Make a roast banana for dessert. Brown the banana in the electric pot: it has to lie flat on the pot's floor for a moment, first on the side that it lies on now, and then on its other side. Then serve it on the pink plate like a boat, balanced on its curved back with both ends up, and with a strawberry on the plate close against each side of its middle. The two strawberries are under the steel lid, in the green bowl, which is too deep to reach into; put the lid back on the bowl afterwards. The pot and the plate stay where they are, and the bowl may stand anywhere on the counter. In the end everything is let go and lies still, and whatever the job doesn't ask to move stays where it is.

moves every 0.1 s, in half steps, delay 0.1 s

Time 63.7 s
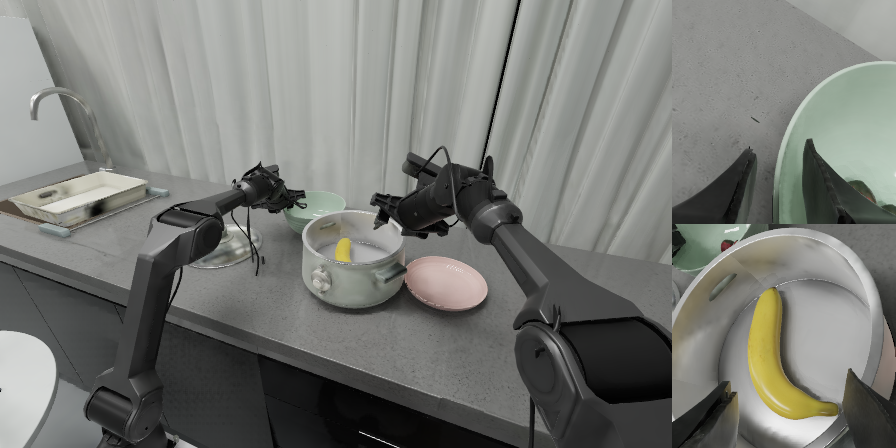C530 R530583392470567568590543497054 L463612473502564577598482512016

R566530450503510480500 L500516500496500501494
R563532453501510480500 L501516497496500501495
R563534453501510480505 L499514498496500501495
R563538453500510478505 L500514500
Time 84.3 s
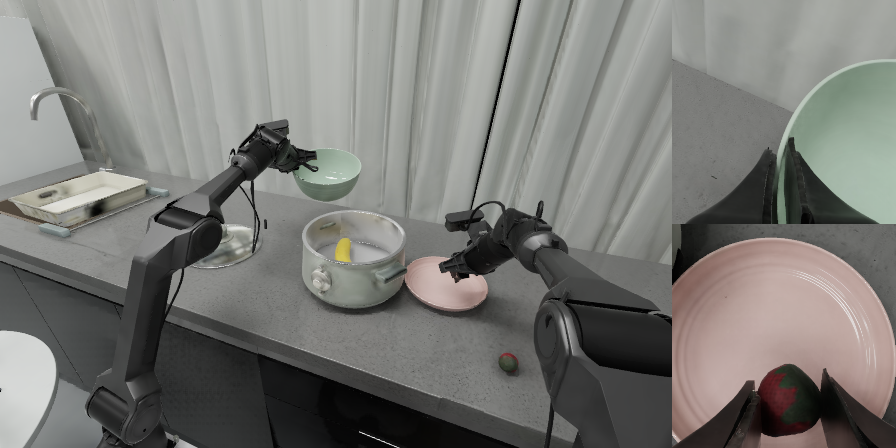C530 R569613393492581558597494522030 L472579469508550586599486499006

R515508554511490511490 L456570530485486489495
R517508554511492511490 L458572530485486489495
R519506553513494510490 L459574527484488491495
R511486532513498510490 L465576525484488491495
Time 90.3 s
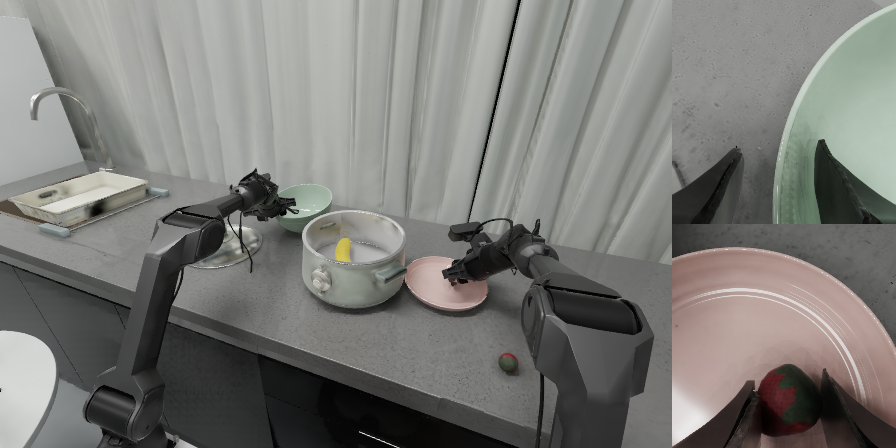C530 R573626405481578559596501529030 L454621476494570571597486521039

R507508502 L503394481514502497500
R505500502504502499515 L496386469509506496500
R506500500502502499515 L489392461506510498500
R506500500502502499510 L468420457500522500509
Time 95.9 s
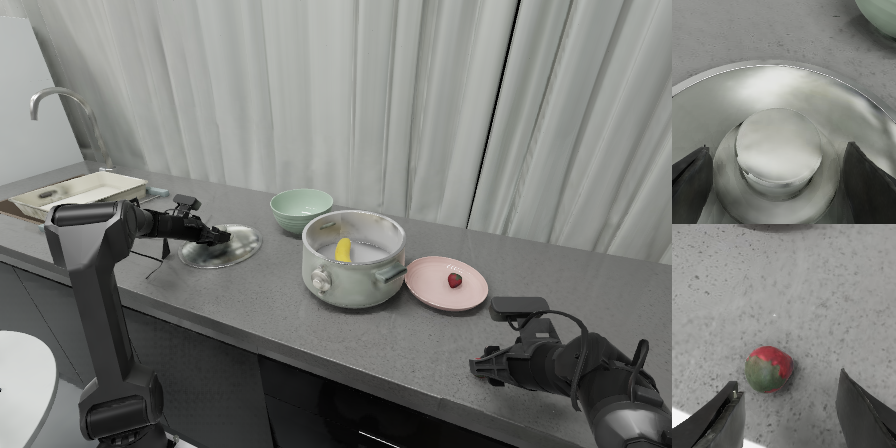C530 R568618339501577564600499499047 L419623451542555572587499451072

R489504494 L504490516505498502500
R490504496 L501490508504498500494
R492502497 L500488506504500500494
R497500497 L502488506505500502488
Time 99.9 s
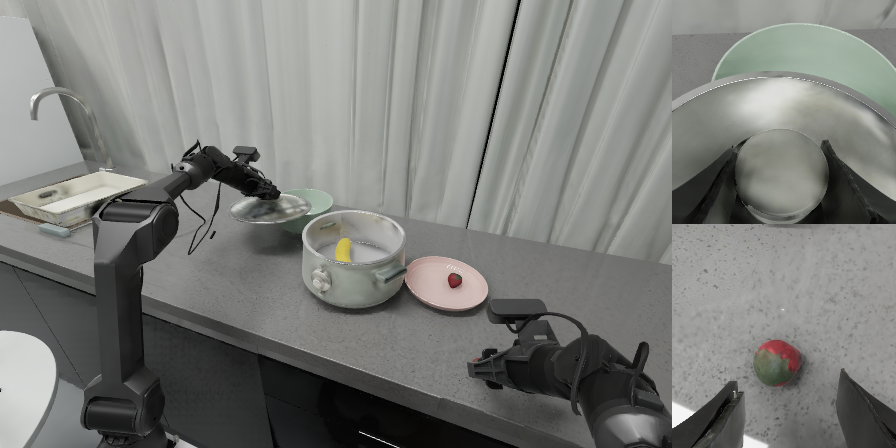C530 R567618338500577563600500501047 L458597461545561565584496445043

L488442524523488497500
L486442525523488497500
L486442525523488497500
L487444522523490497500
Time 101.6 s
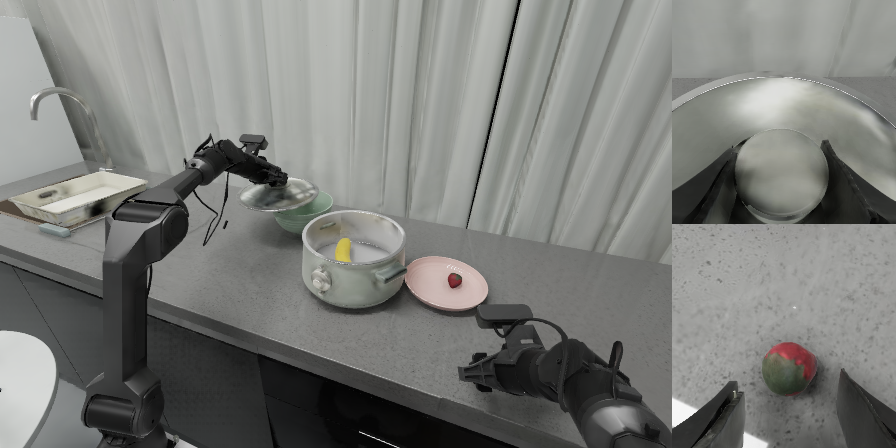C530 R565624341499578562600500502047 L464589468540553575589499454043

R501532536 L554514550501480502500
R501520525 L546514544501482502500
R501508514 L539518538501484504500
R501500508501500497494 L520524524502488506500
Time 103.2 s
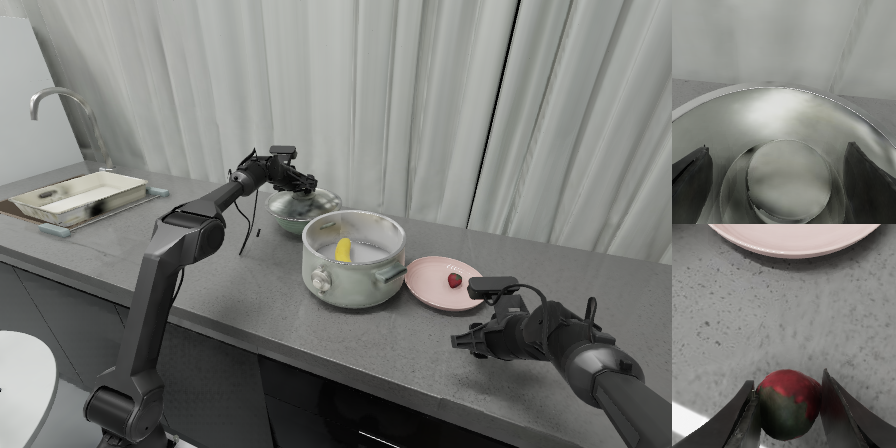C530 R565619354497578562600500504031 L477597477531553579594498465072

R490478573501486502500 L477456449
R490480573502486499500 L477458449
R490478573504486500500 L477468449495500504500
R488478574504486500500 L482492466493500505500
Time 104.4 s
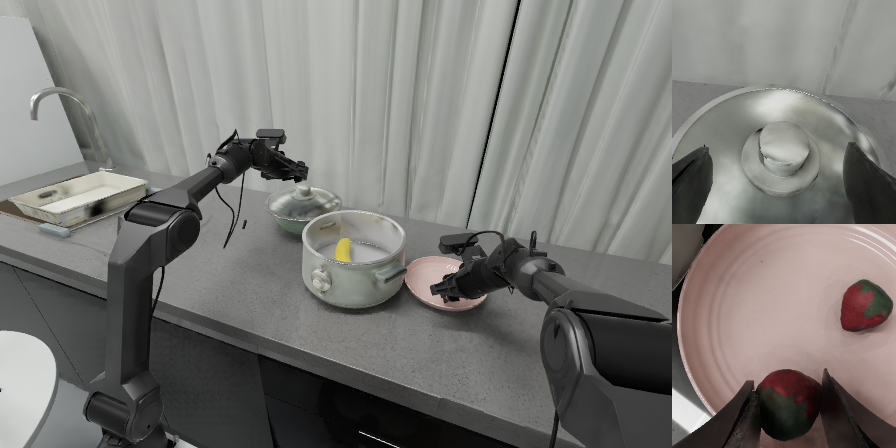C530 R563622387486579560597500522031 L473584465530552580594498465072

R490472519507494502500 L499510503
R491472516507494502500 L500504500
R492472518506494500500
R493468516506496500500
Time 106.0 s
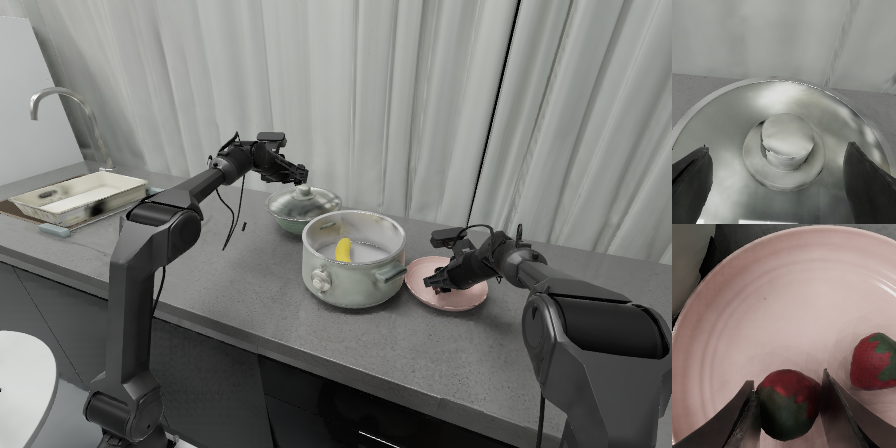C530 R561623396482578560596500528031 L473586465530554579594499465072

R502494499
hold
hold
hold
hold
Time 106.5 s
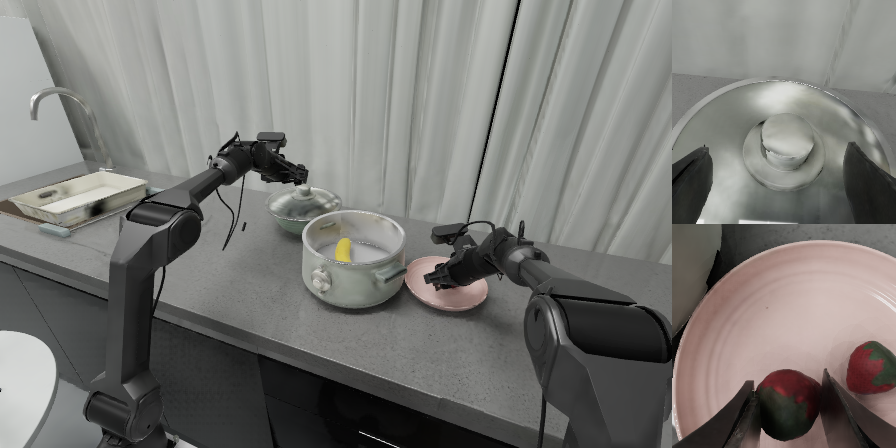C530 R561621396482578561596500528031 L473586465530554579594499465072

hold
hold
R485512510498494505500
R469522519496488512500
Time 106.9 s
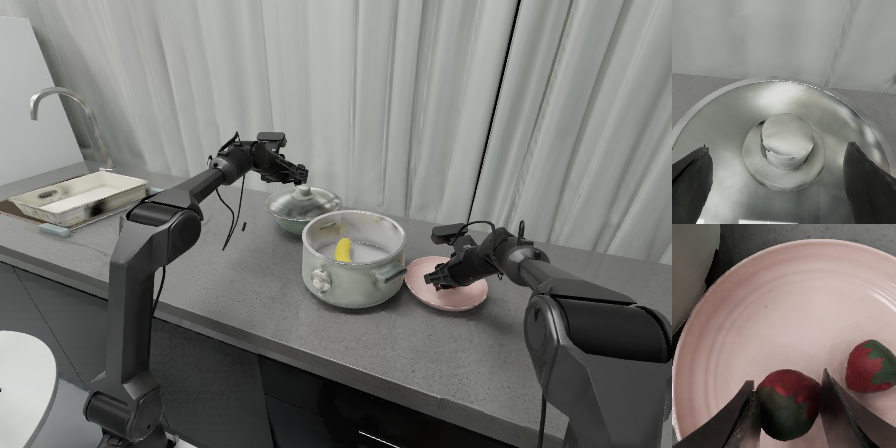C530 R561621396482578560596500528031 L473586465530554579594499465072

R460532524495484515500
R458538525495484515500
R468536517497488510500
R478532509498492507500
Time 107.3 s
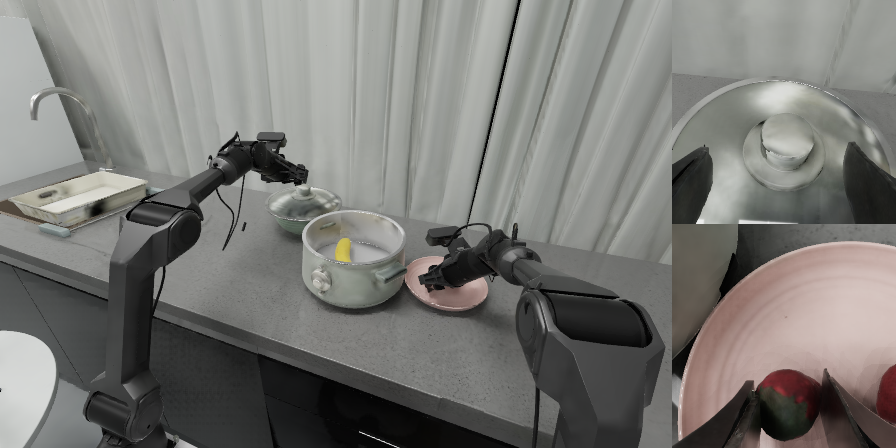C530 R557625399474578558594507533031 L473586465530554579594499465072

R484520504500494504500
R488512503
R492510501499498503514
R492510501499500503511
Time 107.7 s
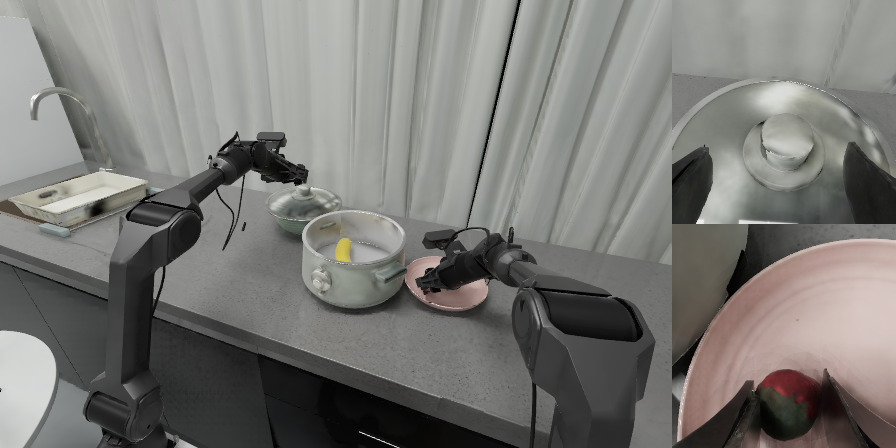C530 R555627400472577557593508536033 L473586465530554579594499465072

R492510501499500503505
R492510501
R497482493
R503454486
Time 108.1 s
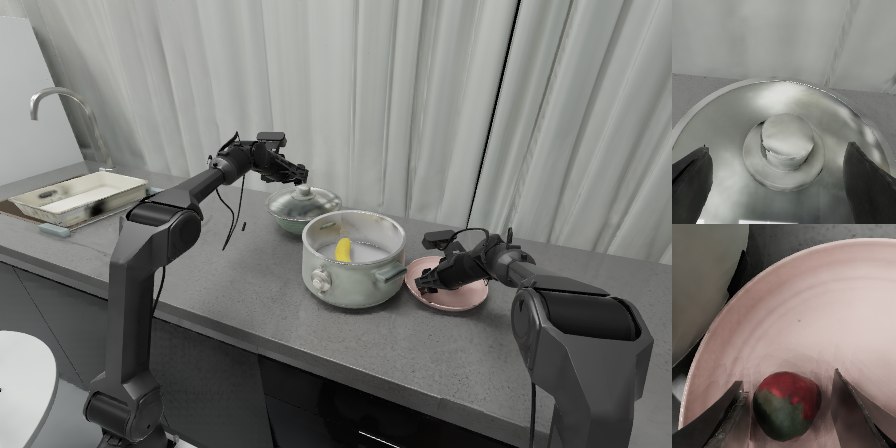C530 R555627400471577557593509535041 L473586465530554579594499465072

R508428488502502499500
R515406494506504498500
R522400500507508497500
R523402504507512497500
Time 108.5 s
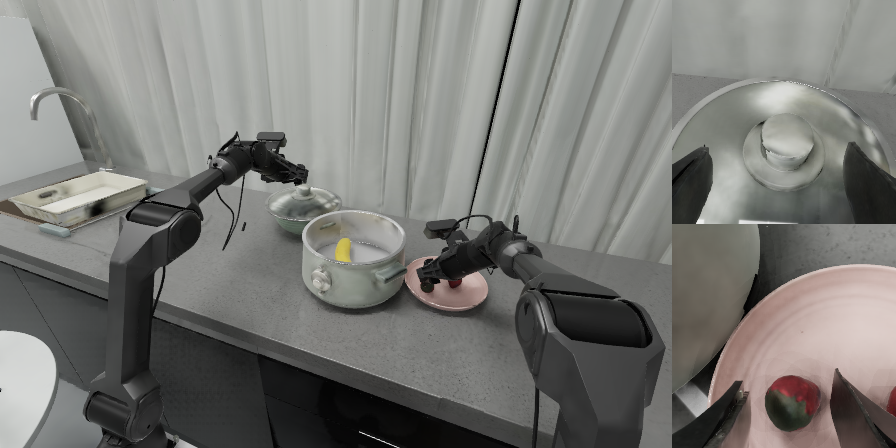C530 R555618399472577558593508535041 L473586465530554579594499465072

R519406505509514496506
R514406507509514496506
R502406510509514496507
R489404511509514496500
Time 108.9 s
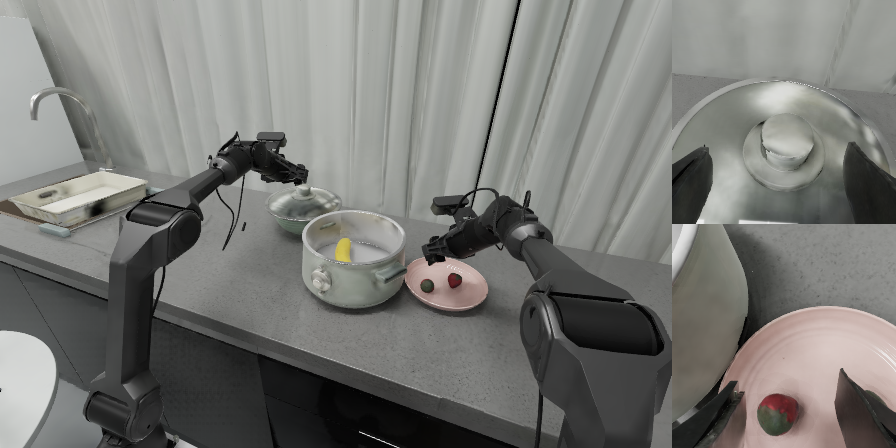C530 R558605401477575562596505529047 L473586465530554579594499465072

R474410515509516496506
R462414517509516496500
R453428523510516498506
R446442528508516499505
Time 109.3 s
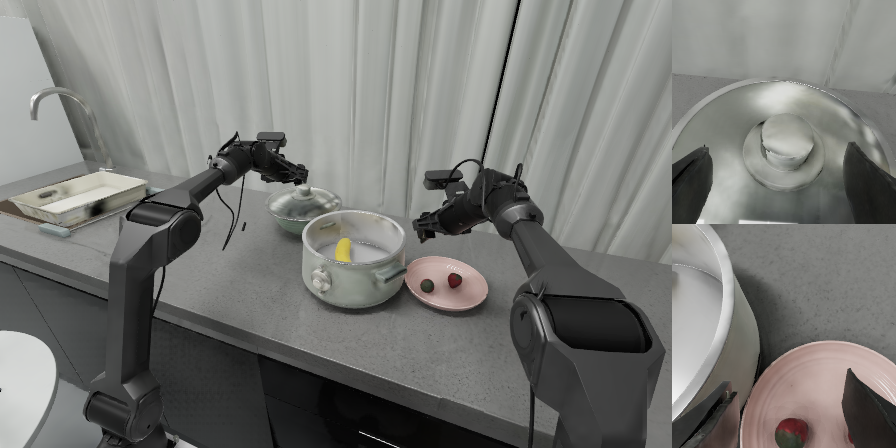C530 R552592404483573566597503522054 L473586465530554579594499465072

R442462532506514500506
R440474534504516500500
R439482537505516502500
R439486537508516503500
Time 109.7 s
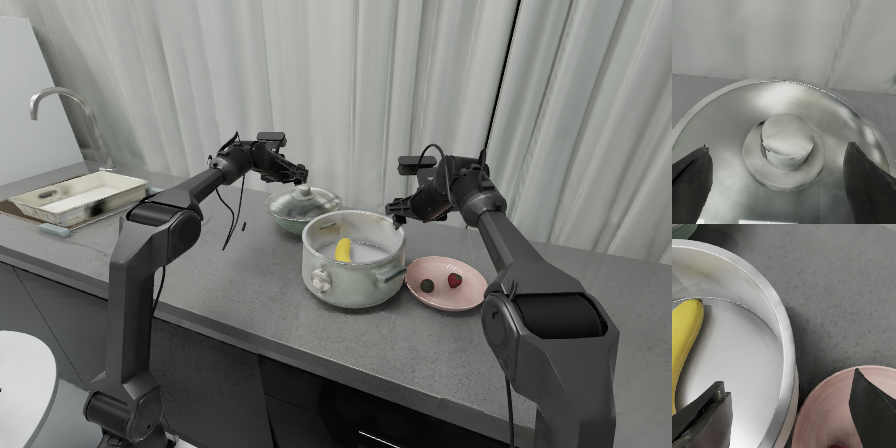C530 R540588408485573567598504517061 L473586465530554579594499465072

R441490536510516503500
R440492534510516503500
R442496534510516503500
R442498534512516502500
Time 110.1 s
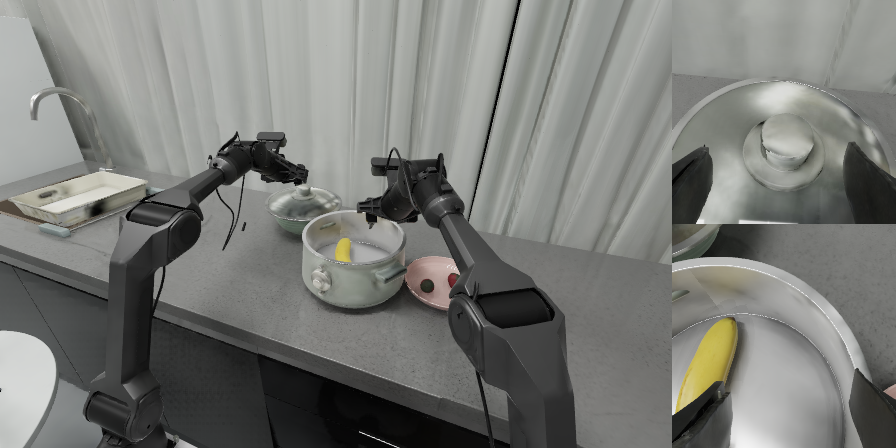C530 R527592413487574567599508510061 L473586465530554579594499465072

R447500534512516504500
R449500533514516503500
R457500532514516503500
R466496529514516503500
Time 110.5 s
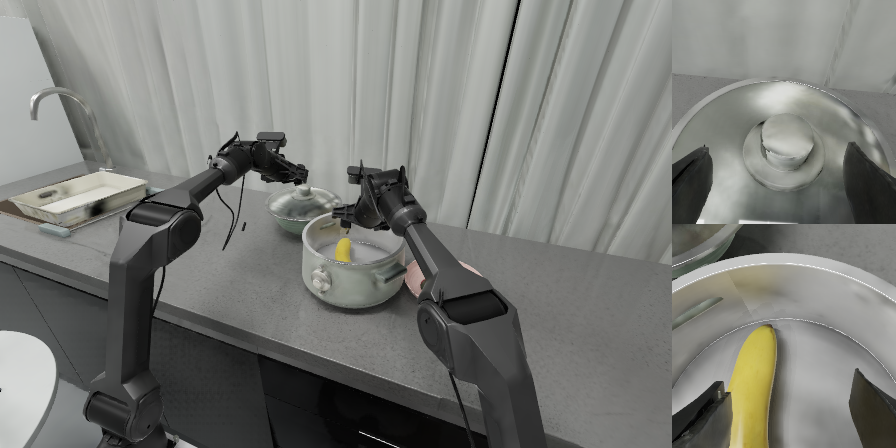C530 R515599417489574567599511503061 L473586465530554579594499465072

R475488525516514502500
R492474518515512500500
R498468518517510500500
R500464517519510499500
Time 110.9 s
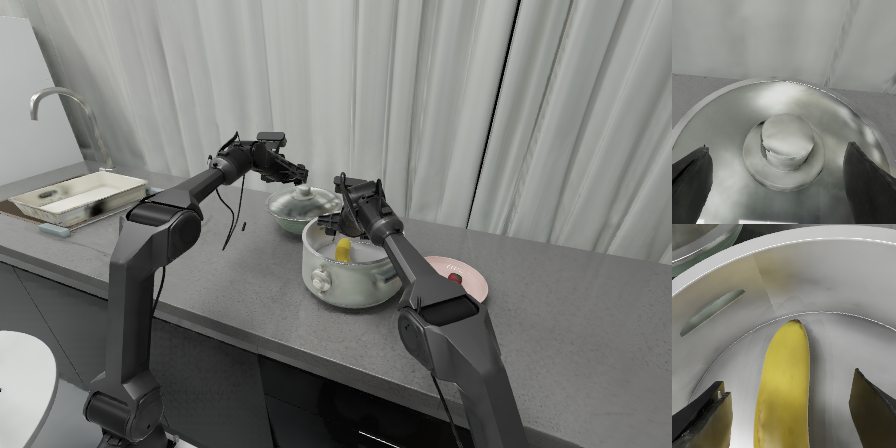C530 R508605419491574566599514497061 L473586465530554579594499465072

R500464517518508497500
R501464519518508497500
R501462519518506497500
R502460516518506497500
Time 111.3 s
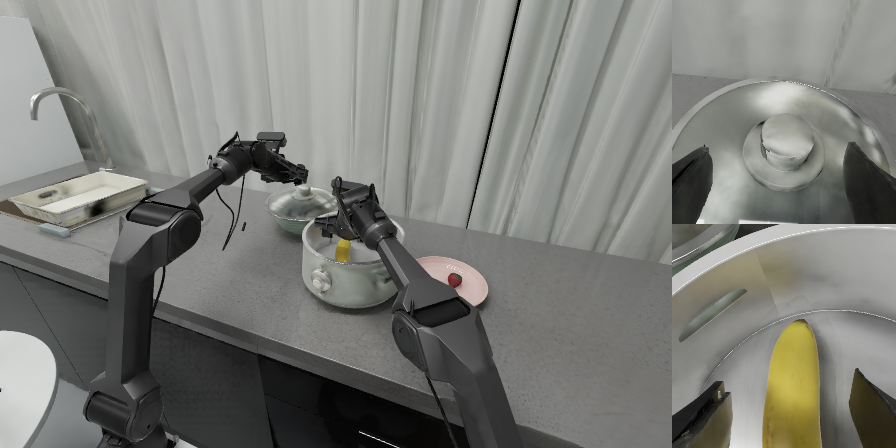C530 R506607420492574567599516494061 L473586465530554579594499465072

R501460514518508497500
R505458513516508498500
R510454513518506497500
R513452510517504495500
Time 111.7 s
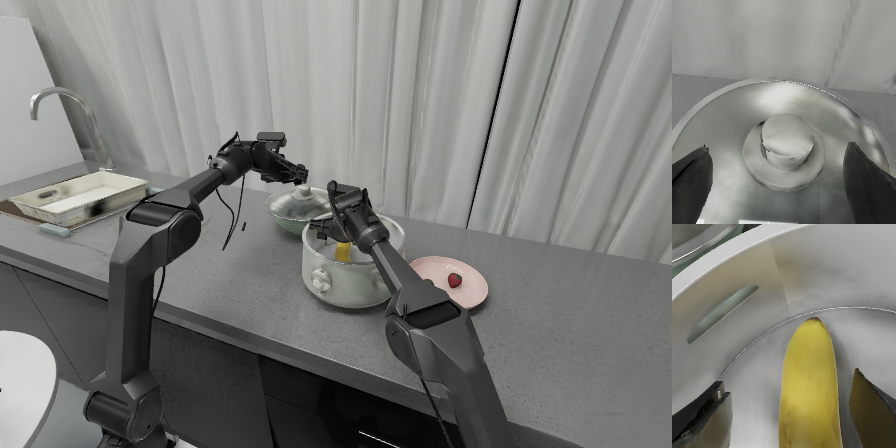C530 R504609421493574567598517492061 L473586465530554579594499465072

R517450510517504495500
R517448510517502495500
R515446511517502495500
R515446511517502495500
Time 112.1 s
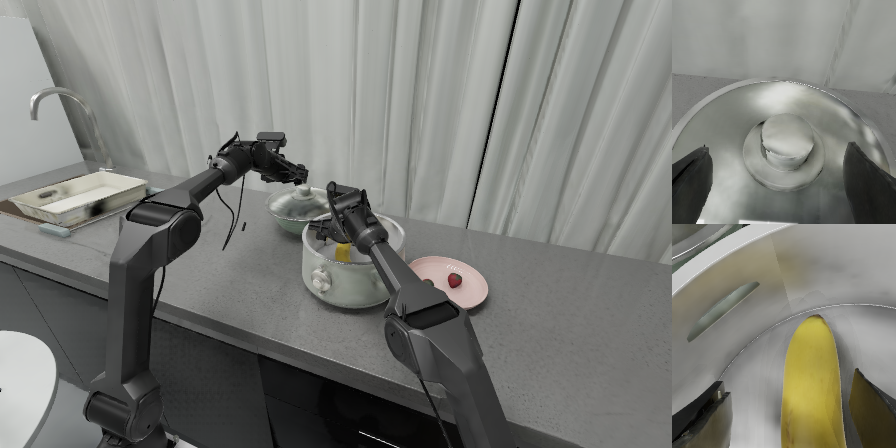C530 R504610421493574567598517492061 L473586465530554579594499465072

R514450509516502496500
R511462506512502497500
R506472504508502499500
R503484501
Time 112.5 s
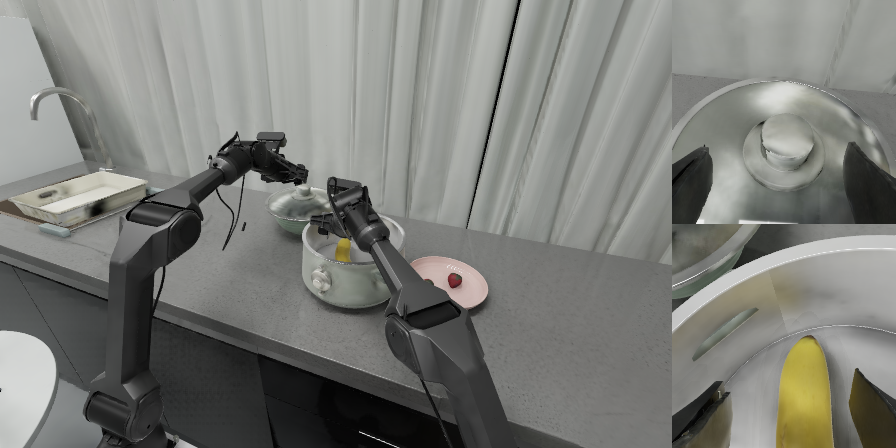C530 R505605423495570571599515492061 L473586465530554579594499465072

R502494499
hold
R498506501
R500508500
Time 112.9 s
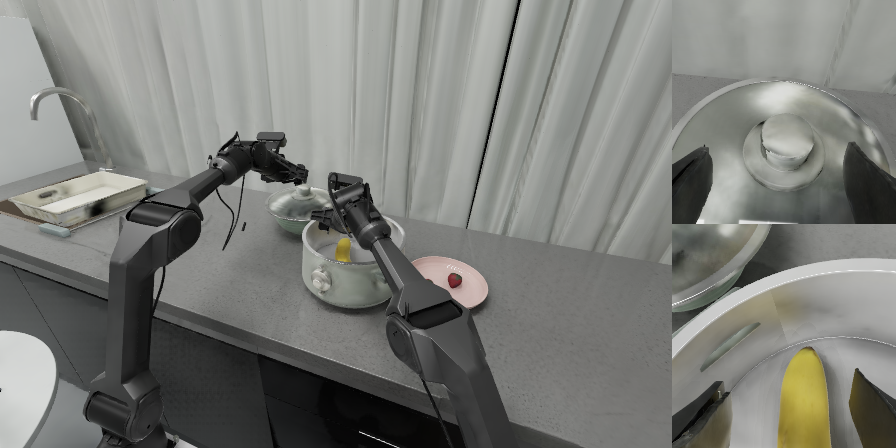C530 R505602423495568573598516492061 L473586465530554579594499465072

R500508500
R499512498
R499510498
R500508500
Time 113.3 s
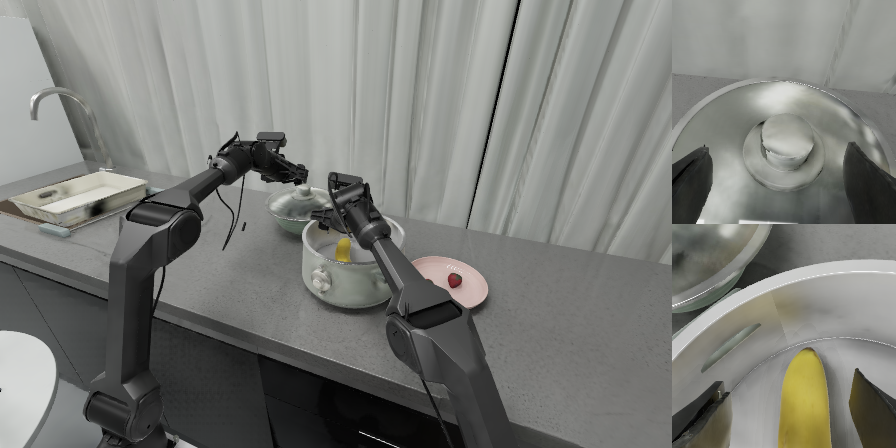C530 R505602423495568573598516492061 L473586465530554579594499465072

hold
hold
hold
hold
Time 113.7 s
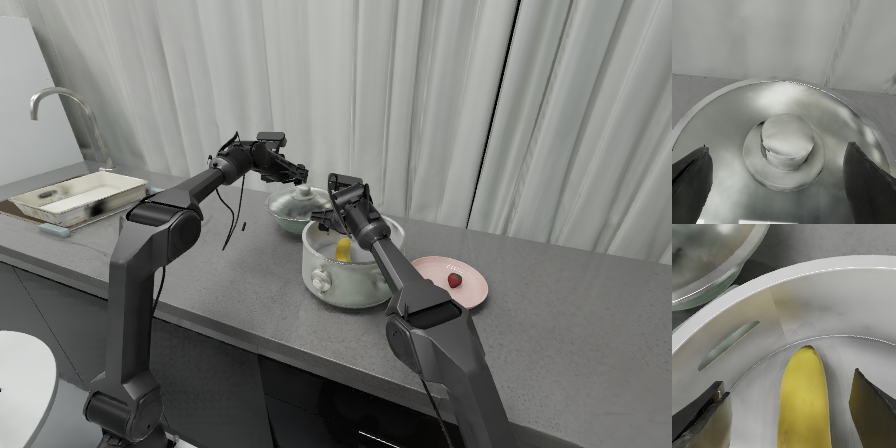C530 R505603423495568573598516492061 L473586465530554579594499465072

hold
R500530500494500500500
R500558500487500501500
R501574502485500500500
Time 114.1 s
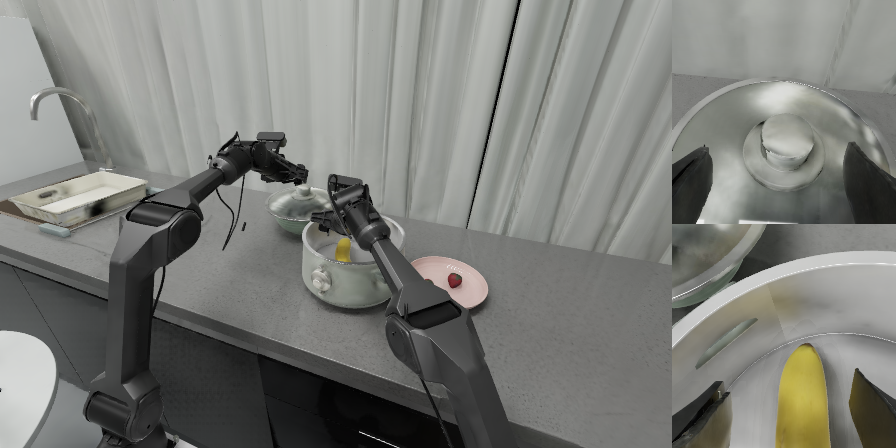C530 R506605423496570571599515491061 L473586465530554579594499465072

R500572504486500501500
R502564506487500501500
R504558505488500503500
R506536504492502501500
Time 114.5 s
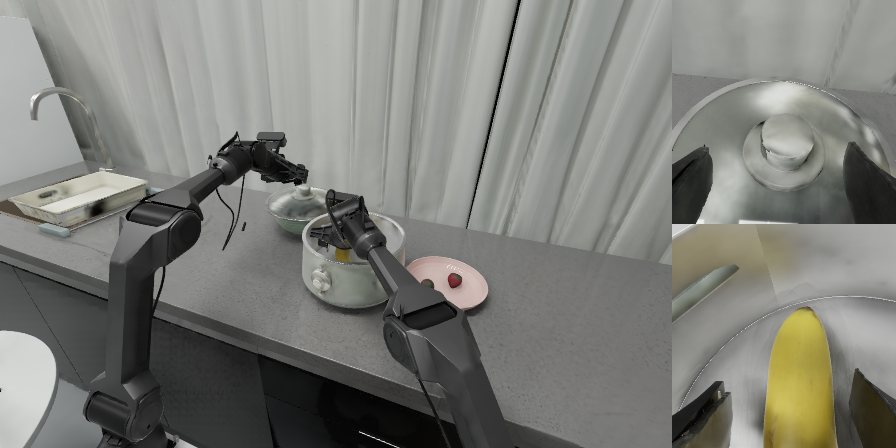C530 R505616422496576565599513490061 L473586465530554579594499465072

R506520504
R505506502499502503494
R506500500499500503494
R506500500499500503488
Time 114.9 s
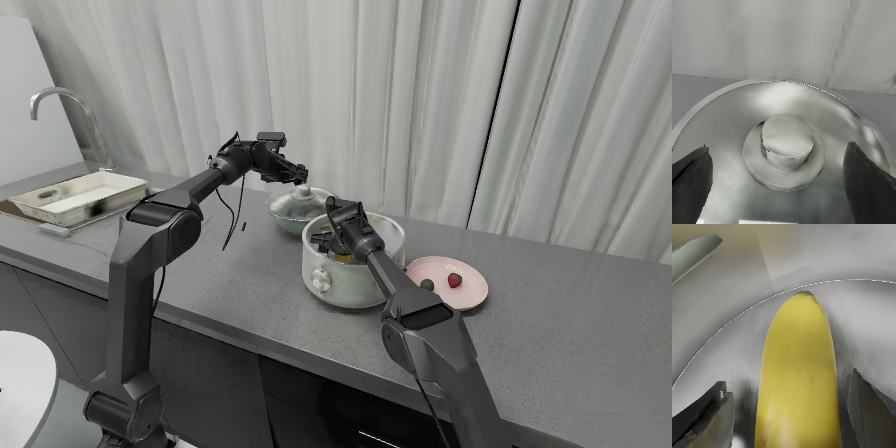C530 R505620422497577563599513490057 L473586465530554579594499465072

R507496502501500502488
R505494502501502502488
R503492501501500502488
R500492500501500502488
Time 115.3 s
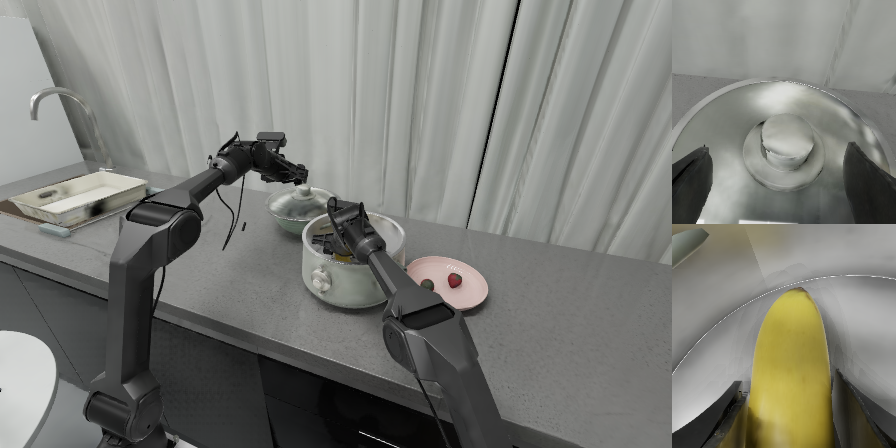C530 R506621423496578563599513489040 L473586465530554579594499465072

R500494500500500500488
R500466500508500499488
R502438499515500500488
R501420497520500501494
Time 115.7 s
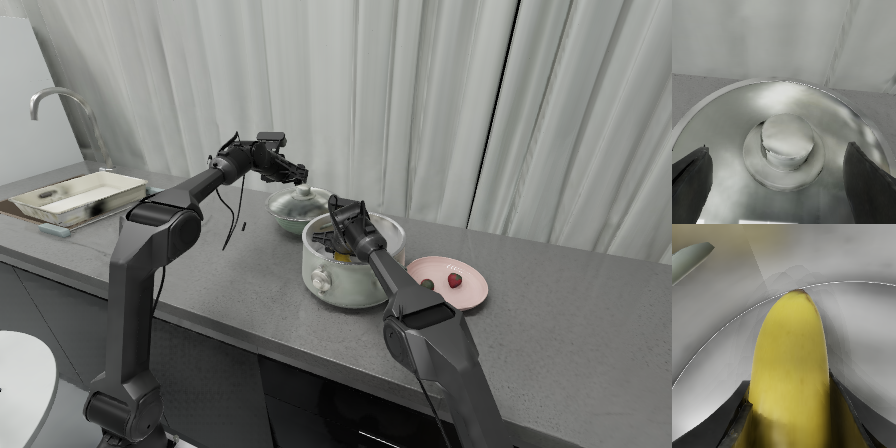C530 R506618423496577564598514489034 L473586465530554579594499465072

R499408498522500500494
R496408501521500505494
R494412500521500509504
R495422498513498523500
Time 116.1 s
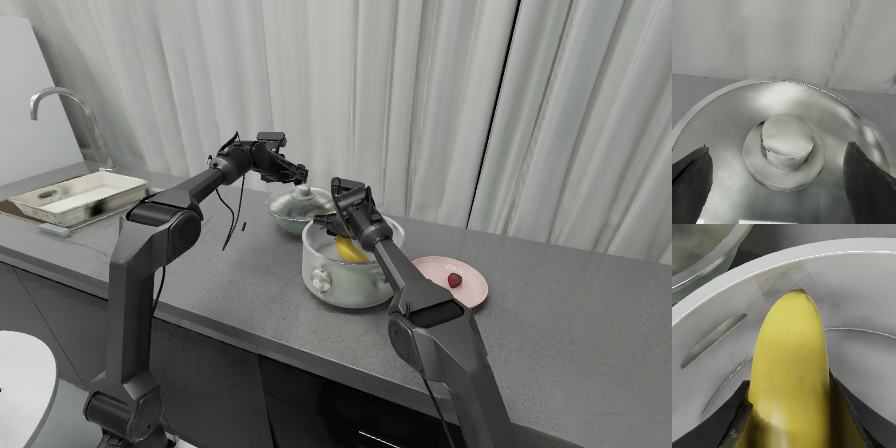C530 R507604423495569572598517491033 L473586465530554579594499465072

R497428497510498537500
R500438500505498545500 L513490480496502489500
R502448506503498551500 L526478457491504478500
R500456506501498551500 L535468443487506468500
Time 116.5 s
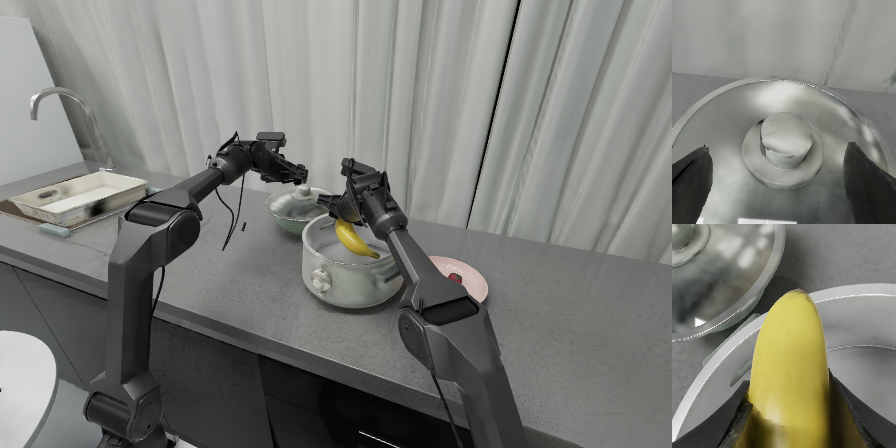C530 R507594423483565574593535491033 L473585464531554579594497465072

R496456506501496551500 L543466435485508463500
R493452505502496553500 L548472431481510462500
R493452503500496554500 L550478431478510461500
R493452505500496554500 L550482431476512462495
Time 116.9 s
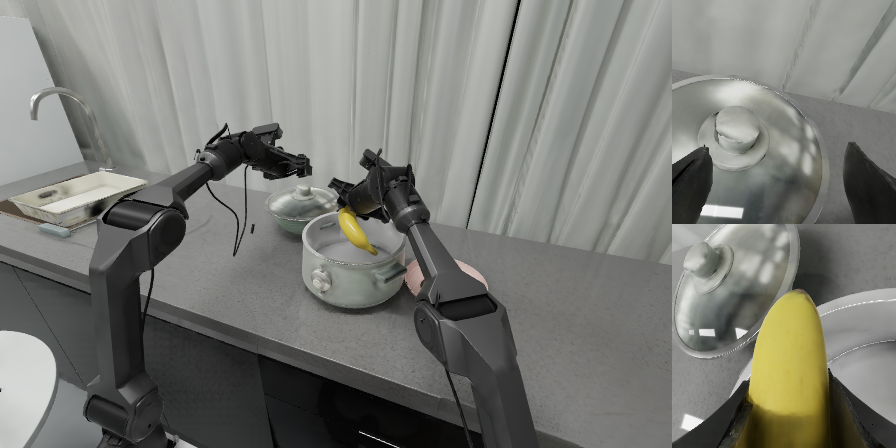C530 R508588423467560573581558489033 L478577454543550575590478463072

R493454505500496554500 L552484430476512462495
R493448505501496556500 L552484430476512462500
R495446504501496558500 L552484430476512462500
R497448503501496558500 L552484430474514463500
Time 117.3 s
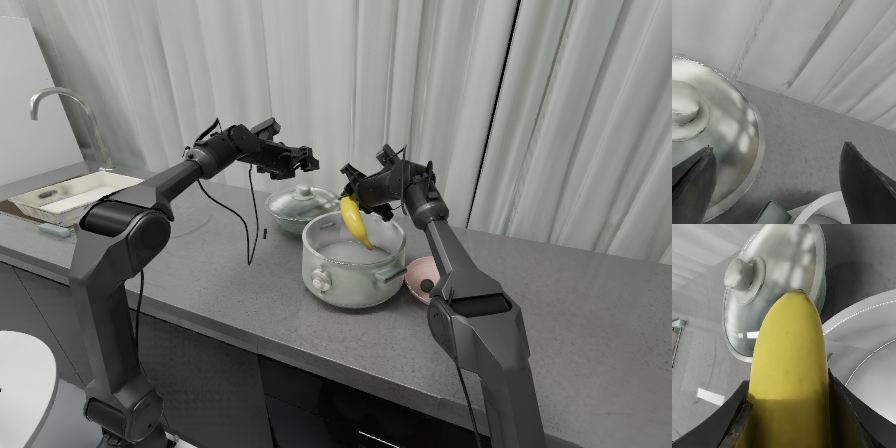C530 R509582424452551572563577488033 L485571444555546570583458462068

R498448505499496558500 L552484430474514463500
R498448505499496558500 L553484427472516462500
R500450504498496559500 L553486427472516462500
R500452504498496559500 L553486427472518462500
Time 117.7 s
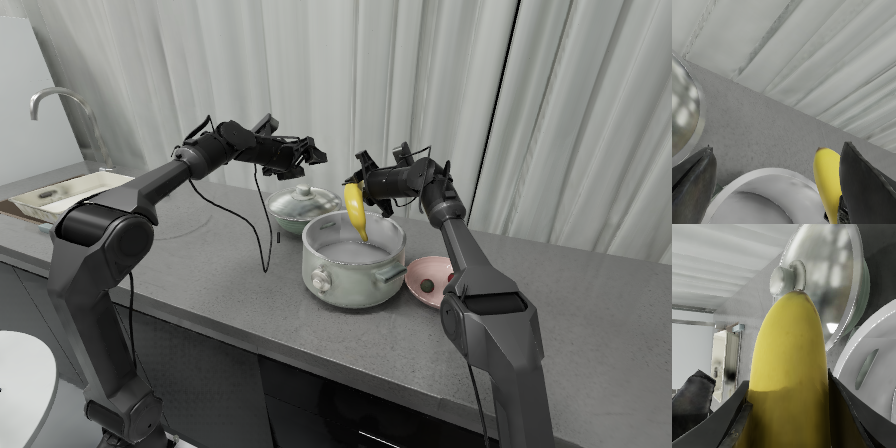C530 R511575425440536571540591487033 L490565433567539563571441462068

R501450504497496557500 L553486427470518462500
R503448503498494559500 L553484427470520462500
R507446502496494560500 L551482428470520462500
R507454502495494558500 L550486431469520465500
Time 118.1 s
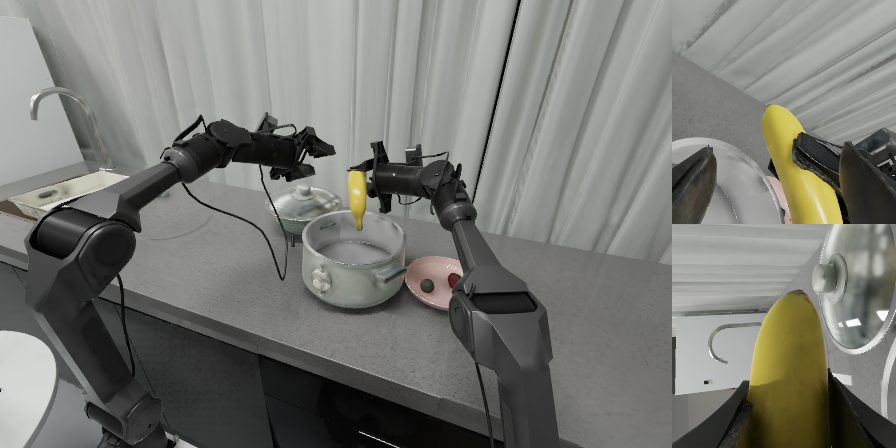C530 R512568426433520571514598485033 L496559422577531556556426464068

R505462502495494552500 L545490439471520471500
R503468501496494545500 L540496450473518474500
R497474499497494531500 L534508467477516481500
R497480497498492527500 L533512470479516485500
